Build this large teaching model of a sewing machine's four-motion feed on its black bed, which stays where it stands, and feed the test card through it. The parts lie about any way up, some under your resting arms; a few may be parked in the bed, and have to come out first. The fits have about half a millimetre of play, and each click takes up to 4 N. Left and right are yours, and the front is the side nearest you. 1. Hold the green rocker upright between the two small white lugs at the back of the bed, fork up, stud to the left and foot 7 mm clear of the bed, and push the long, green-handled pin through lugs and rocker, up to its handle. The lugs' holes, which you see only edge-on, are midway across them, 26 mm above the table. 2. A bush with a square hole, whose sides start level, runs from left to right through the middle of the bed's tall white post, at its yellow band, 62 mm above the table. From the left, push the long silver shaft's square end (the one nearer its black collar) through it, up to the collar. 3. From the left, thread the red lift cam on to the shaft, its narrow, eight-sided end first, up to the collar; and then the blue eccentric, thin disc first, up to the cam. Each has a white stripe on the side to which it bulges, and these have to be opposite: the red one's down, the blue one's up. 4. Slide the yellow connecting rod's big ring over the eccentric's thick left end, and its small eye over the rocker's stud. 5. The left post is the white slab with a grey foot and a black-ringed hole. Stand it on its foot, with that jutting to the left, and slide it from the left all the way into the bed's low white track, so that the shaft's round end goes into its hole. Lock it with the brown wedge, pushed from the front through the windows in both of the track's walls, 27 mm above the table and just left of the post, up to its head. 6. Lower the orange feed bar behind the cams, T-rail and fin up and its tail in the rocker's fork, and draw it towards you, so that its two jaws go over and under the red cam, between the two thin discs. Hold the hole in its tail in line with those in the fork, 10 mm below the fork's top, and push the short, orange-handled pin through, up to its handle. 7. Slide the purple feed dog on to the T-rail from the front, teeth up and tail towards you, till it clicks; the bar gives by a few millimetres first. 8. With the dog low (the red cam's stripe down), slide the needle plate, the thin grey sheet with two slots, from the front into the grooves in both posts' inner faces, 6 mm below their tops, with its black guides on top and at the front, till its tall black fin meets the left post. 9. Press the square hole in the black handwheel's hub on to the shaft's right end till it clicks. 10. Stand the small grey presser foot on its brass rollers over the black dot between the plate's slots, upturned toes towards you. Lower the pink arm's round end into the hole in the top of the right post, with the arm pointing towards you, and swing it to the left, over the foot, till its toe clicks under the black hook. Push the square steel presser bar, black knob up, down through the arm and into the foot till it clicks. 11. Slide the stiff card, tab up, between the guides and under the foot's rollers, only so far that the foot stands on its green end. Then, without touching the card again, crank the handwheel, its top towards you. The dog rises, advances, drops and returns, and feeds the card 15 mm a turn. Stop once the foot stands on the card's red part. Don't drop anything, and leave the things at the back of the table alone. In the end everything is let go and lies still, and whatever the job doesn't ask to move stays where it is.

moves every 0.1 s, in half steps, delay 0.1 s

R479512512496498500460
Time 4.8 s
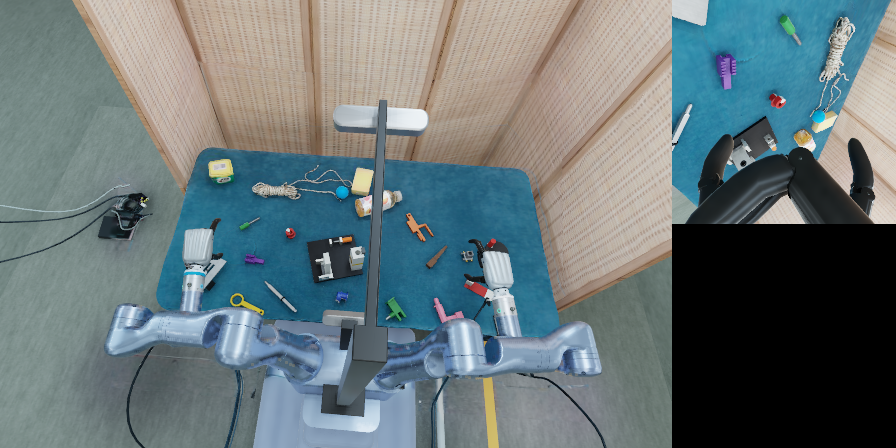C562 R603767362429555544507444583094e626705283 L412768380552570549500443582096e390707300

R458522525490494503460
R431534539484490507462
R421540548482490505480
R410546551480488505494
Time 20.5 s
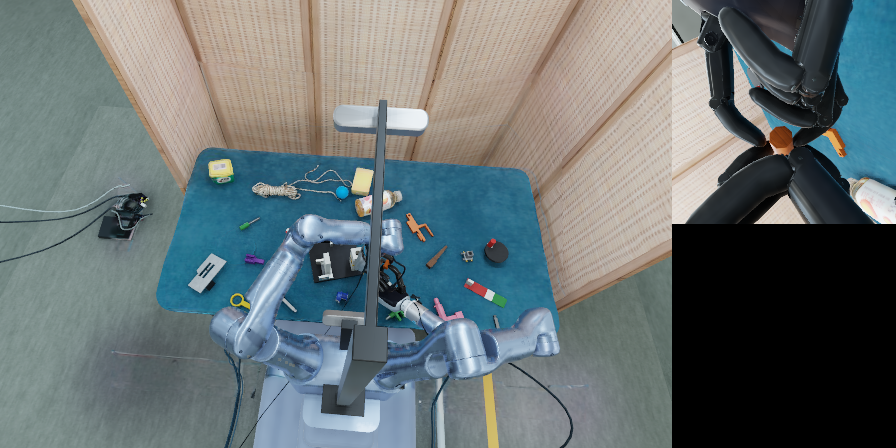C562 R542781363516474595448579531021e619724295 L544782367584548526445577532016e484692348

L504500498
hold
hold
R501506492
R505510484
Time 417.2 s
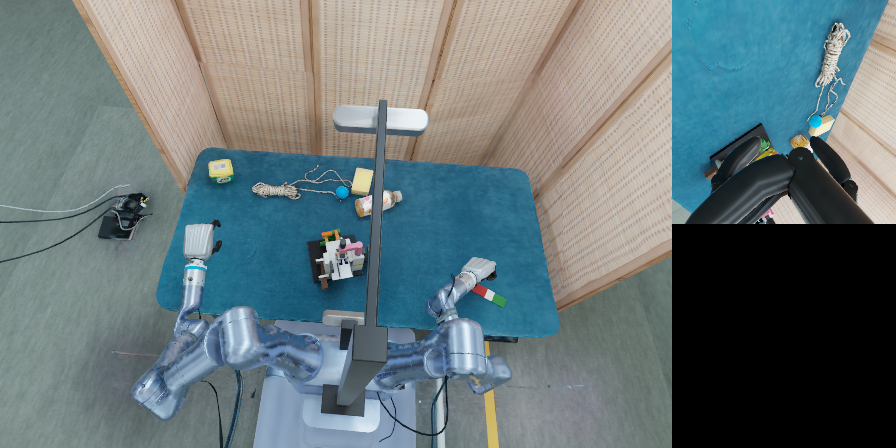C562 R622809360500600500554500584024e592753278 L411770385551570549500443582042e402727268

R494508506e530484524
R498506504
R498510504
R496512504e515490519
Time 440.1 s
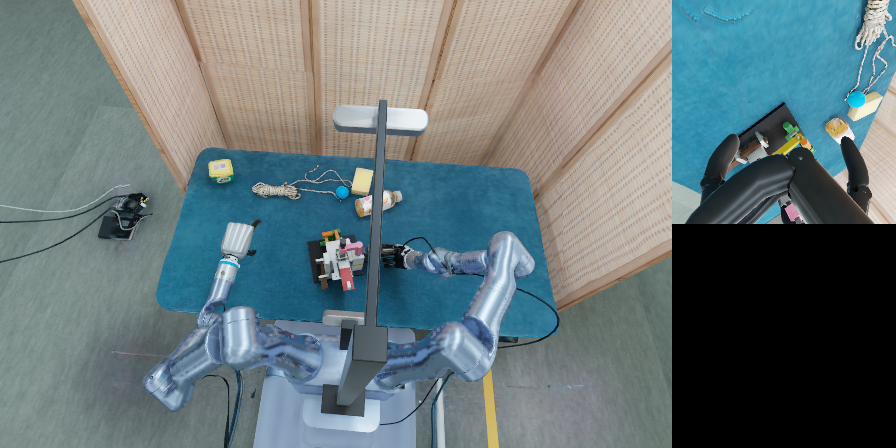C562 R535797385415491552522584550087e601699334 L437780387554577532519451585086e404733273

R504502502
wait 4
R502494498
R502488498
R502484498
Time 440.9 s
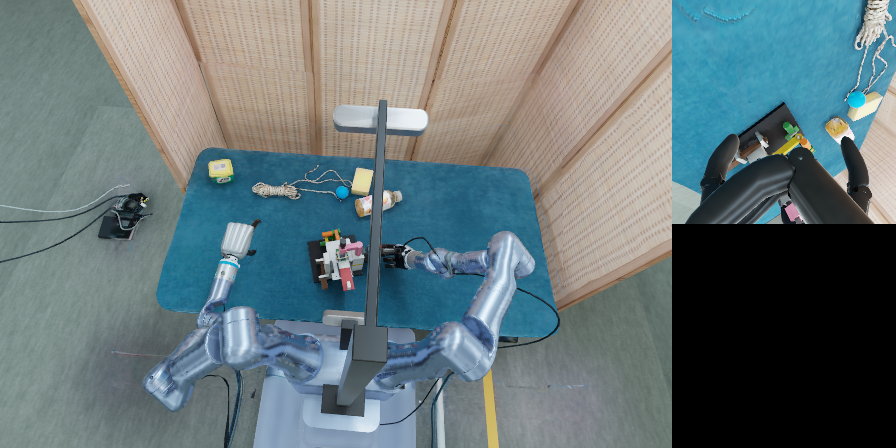C562 R536796385415491553522584550087e601698334 L437780387554577532519451585086e404733273

R500484498
R500484496
R500486498
R502486496
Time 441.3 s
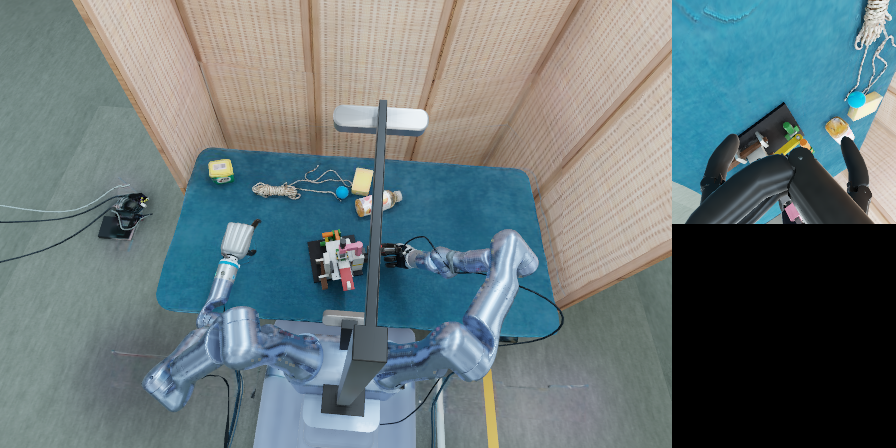C562 R536794384415491553523584550088e601695333 L437780387554577532519451585086e404733273

R501486492
R501486490
R500492494
R500492494
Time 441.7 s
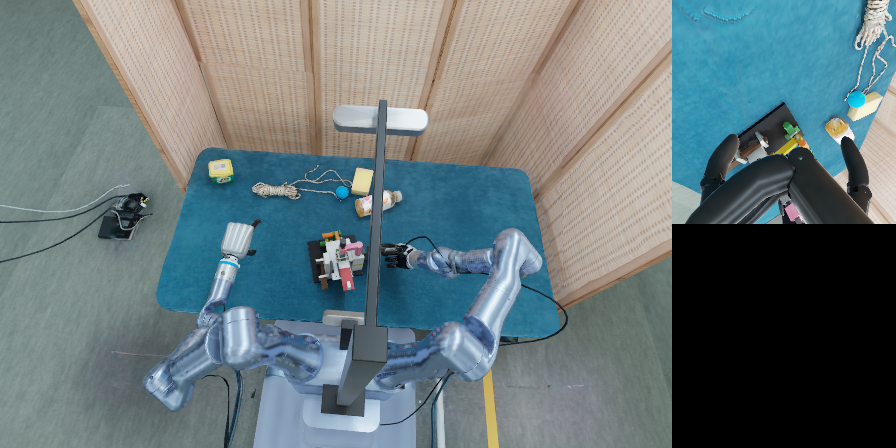C562 R536791383415492552523584550088e602693332 L437780387554577532519451585086e404733273

R501490492
R501488490
R501492492
R501494492
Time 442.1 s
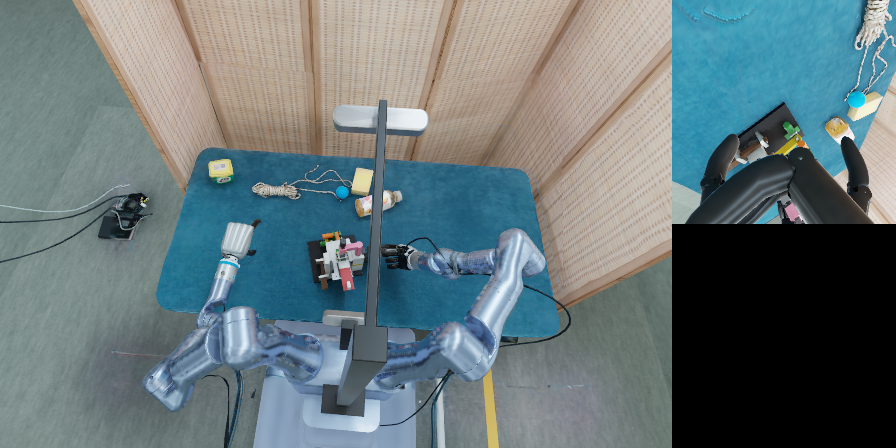C562 R536790381415492553523584550088e603692332 L437780387554577532519451585086e404733273

R501492488
R501492486
R501494492
R501496492
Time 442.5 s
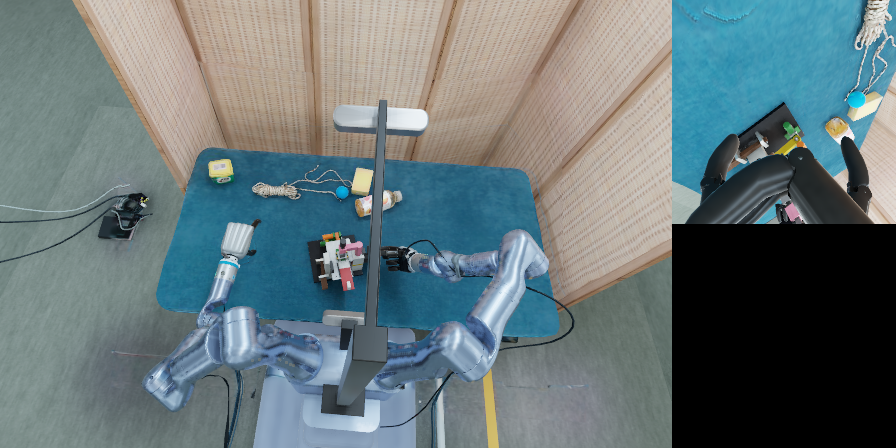C562 R537789379416492553523584550088e604691331 L437780387554577532519451585086e404733273

R501496488
R501496484
R501496490
R501498492
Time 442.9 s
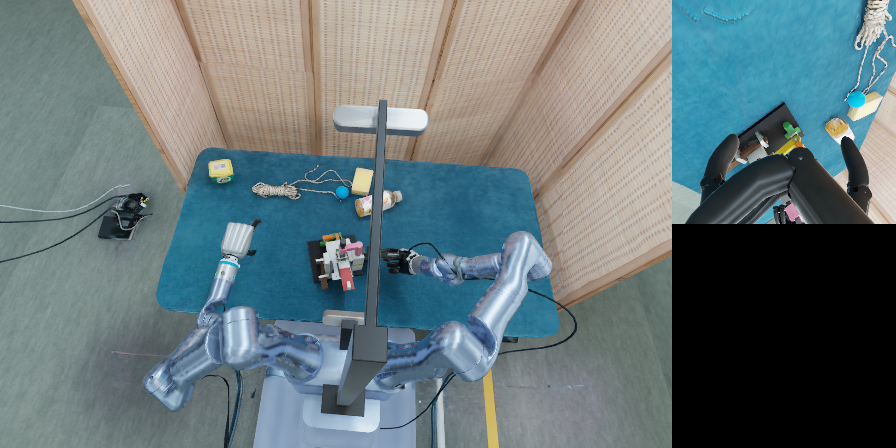C562 R537788377416492553523584550088e605691329 L437780387554577532519451585086e404733273

R501498488
R503500484
R501500490
R501500492
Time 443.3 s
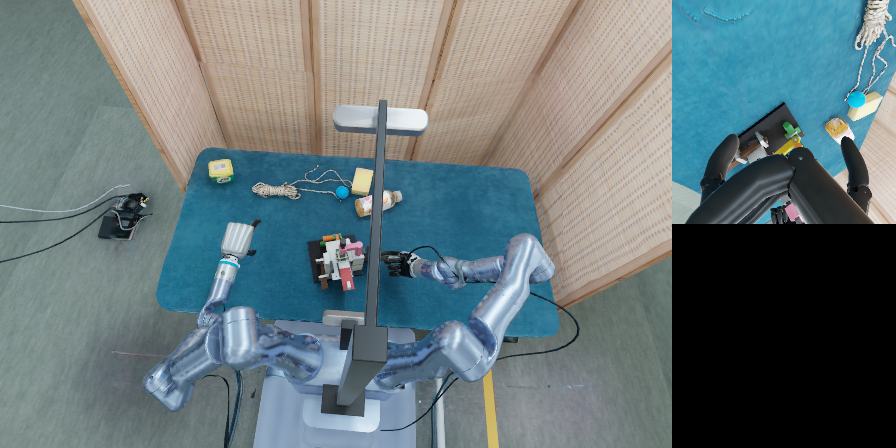C562 R538789374416492553523584550088e607692328 L437780387554577532519451585087e404733273

R501502488
R501504486
R499502490
R499504490
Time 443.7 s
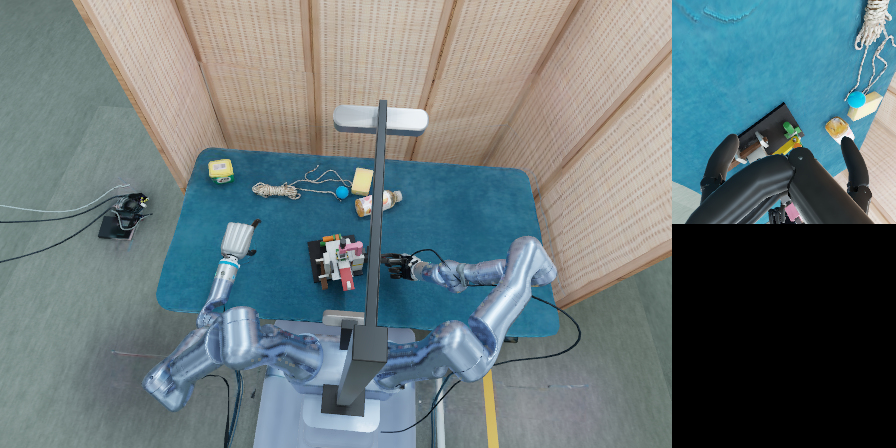C562 R538789372416492553523584550088e608693327 L437780387554577532519451585087e404733273

R499506488
R499508486
R497504490
R497506490
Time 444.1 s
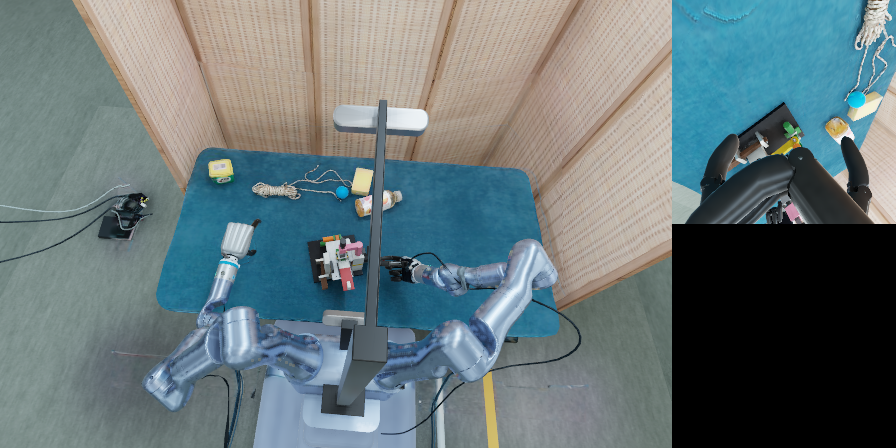C562 R539791371416492553523584550088e609695326 L437780387554577532519451585087e404733273

R499508490
R499510488
R499506492
R498506494
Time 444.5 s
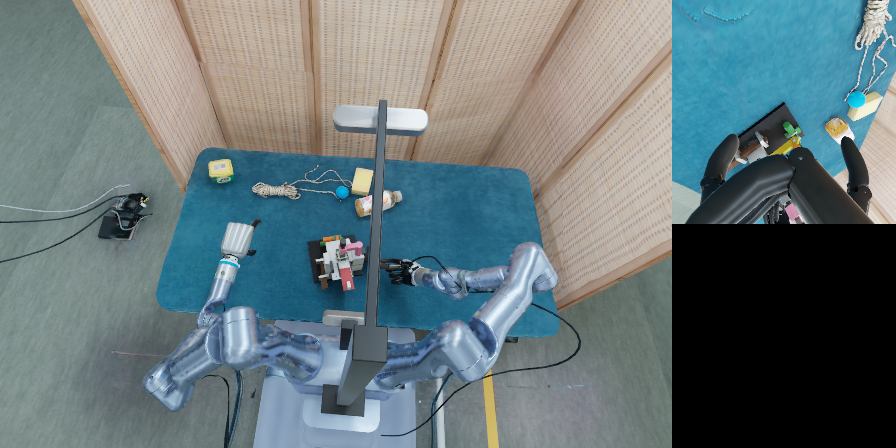C562 R539792369416492553523584550088e610697325 L437780387554577532519451585087e404733273

R498510494
R500512494
R500508496
R500508498
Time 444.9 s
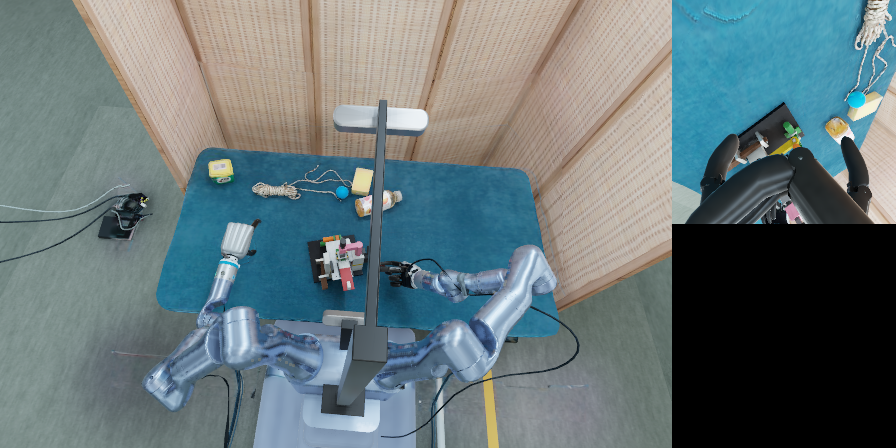C562 R539794368415492553523584550088e611699324 L437780387554577532519451585087e404733273

R500512500
R500514498
R498508498
R498508500
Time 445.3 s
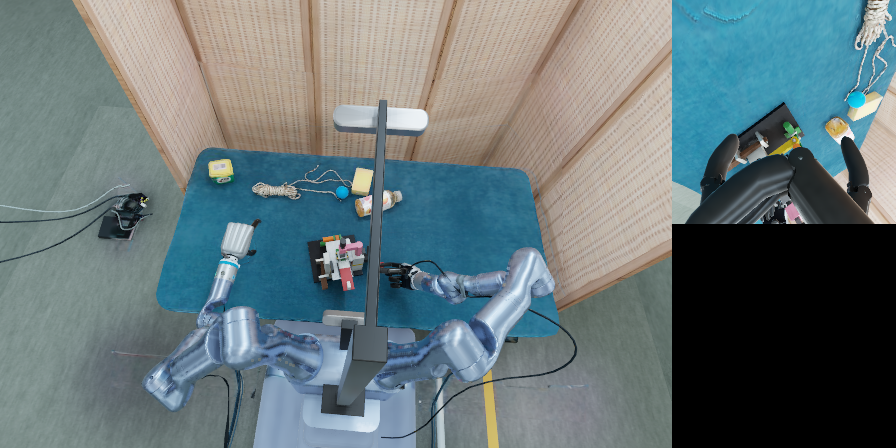C562 R539797367416492553523584550088e611702324 L437780387554577532519451585087e404733273

R500512502
R498514502
R498508500
R498508502
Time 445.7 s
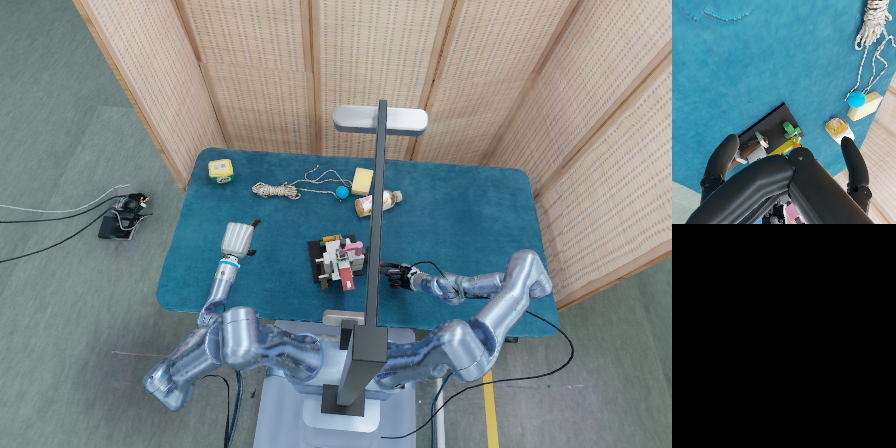C562 R539799368416492553523584550088e611704324 L437780387554577532519451585087e404733273

R496510504
R496512504
R498508502
R496506504
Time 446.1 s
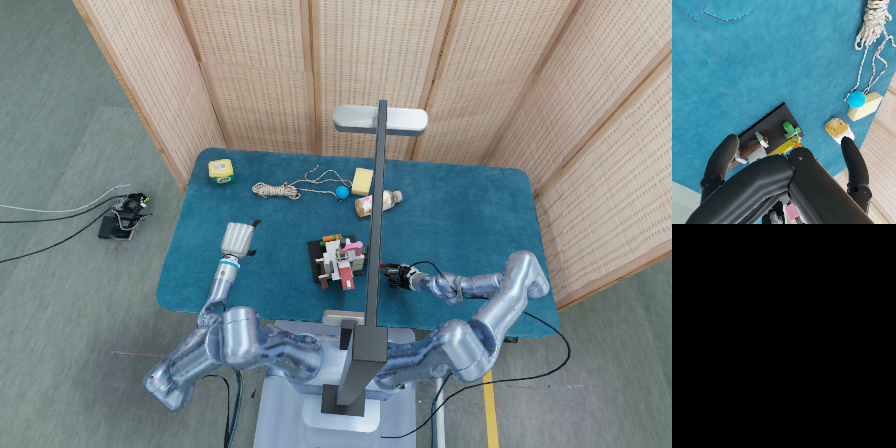C562 R539802368416492553523584550088e610706324 L437780387554577532519451585087e404733273

R496508506
R497510508
R496506506
R497504508
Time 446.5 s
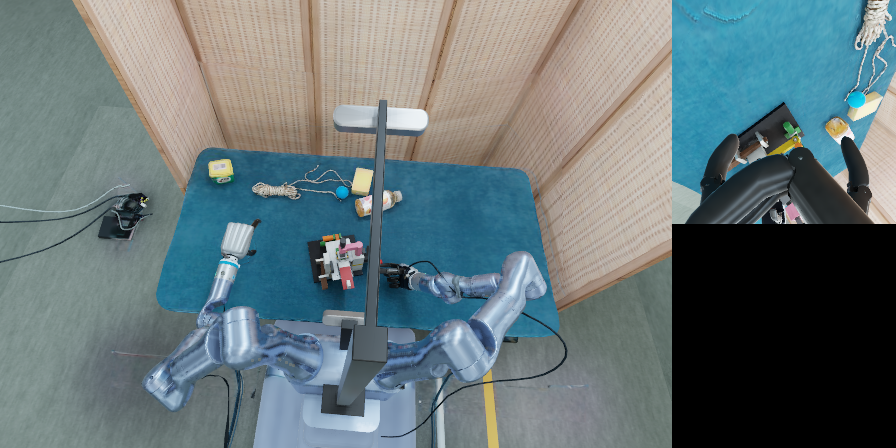C562 R539804370416492553523584550088e609708324 L437780387554577532519451585087e404733273

R495506510
R495506512
R497502508
R497502508
